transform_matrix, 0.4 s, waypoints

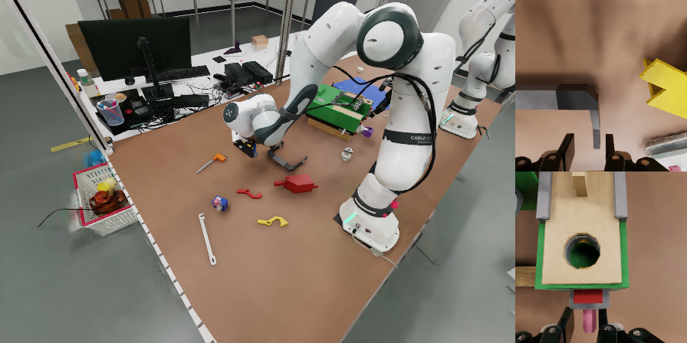R 301 -57 94, 36 9 -93, 23 -97 -1, 26. L 482 569 74, 5 -65 -76, 100 8 0, 32. Camera -50 1170 752, 47 -48 -74, -66 -75 7
right matrix: 0.903 0.234 0.361 0.301 0.214 -0.972 0.093 -0.057 0.373 -0.007 -0.928 0.094; gripper: 0.026
left matrix: -0.060 0.997 0.046 0.482 0.758 0.075 -0.648 0.569 -0.649 -0.004 -0.760 0.074; gripper: 0.032

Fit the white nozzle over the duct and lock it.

right matrix: 0.878 0.301 0.372 0.277 0.287 -0.953 0.093 -0.056 0.382 0.025 -0.924 0.150; gripper: 0.066
left matrix: -0.059 0.997 0.046 0.482 0.758 0.075 -0.648 0.569 -0.650 -0.004 -0.760 0.074
